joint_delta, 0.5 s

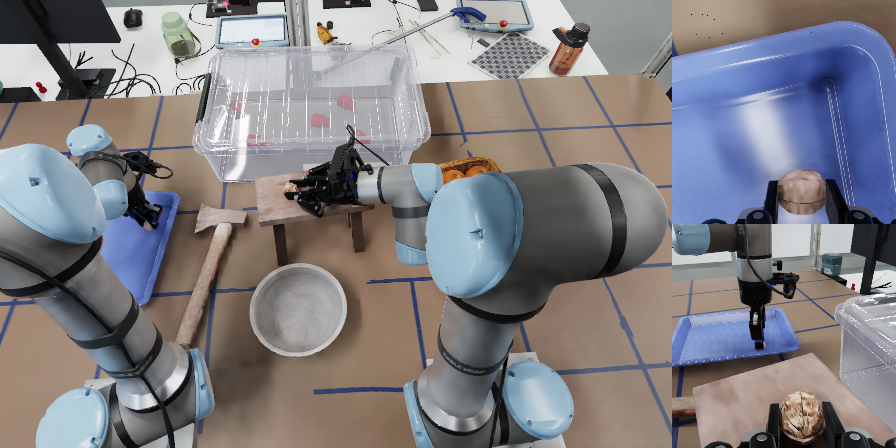R joints 95 -74 134 -193 -31 -43, 455 26 209, 28 89 -36, 95 -30 0, 32. L joints -69 -108 -119 -43 91 38, 508 425 25, 0 0 -100, -30 -95 0, 34. Camera -82 -43 935, 52 -3 -85, -6 -100 -1

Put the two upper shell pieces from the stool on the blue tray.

R500500500500500500469 L501499500501501501513
